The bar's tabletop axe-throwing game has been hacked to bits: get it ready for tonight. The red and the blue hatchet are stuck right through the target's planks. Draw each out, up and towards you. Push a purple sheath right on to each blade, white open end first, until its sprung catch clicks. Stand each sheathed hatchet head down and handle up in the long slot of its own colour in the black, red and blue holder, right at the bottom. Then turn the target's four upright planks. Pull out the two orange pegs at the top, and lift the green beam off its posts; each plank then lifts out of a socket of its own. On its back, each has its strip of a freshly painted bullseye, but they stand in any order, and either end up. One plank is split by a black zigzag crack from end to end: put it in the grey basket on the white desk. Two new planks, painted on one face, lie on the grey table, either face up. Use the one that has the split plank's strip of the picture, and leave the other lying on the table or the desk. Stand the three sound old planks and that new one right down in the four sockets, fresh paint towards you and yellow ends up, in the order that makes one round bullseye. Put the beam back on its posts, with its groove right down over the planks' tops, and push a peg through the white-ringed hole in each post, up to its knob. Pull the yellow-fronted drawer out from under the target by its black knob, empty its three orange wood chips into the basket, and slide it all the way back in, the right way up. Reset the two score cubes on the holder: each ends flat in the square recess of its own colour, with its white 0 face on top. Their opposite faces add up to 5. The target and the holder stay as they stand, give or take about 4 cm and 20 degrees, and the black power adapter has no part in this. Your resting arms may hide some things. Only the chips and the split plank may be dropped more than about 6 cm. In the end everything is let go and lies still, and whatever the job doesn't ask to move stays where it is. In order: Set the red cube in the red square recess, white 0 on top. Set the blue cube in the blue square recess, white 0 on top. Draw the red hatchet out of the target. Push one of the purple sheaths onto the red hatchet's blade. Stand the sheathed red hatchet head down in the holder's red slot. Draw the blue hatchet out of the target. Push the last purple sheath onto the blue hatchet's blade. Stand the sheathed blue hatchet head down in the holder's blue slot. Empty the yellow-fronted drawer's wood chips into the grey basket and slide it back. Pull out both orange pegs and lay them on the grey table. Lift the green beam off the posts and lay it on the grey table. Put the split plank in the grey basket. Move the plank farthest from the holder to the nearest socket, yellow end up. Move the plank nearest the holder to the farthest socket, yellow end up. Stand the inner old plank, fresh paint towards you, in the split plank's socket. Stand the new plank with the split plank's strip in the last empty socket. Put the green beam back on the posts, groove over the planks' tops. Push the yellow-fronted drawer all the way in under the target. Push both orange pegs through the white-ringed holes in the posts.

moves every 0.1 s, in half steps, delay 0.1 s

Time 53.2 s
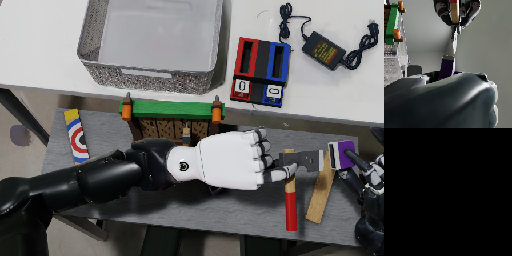C570 R565659300420472553517405475016e619700225 L544652293593527524535414462014e436673280

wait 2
R498500496504506500490
R495500493506514499490
R493498491504512500490e468530482
R489498491502508502490e463534480
R487500493
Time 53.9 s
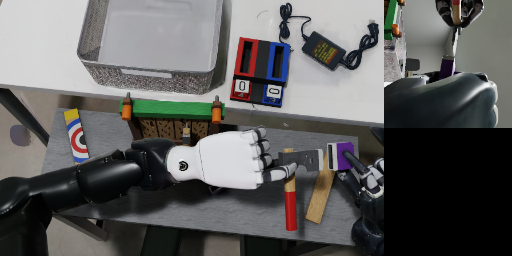C570 R564658299424471558513405470016e616703223 L544652293593527524535414462014e436673280

R483500494
R490498497
R496498498e485510496
Re487510495
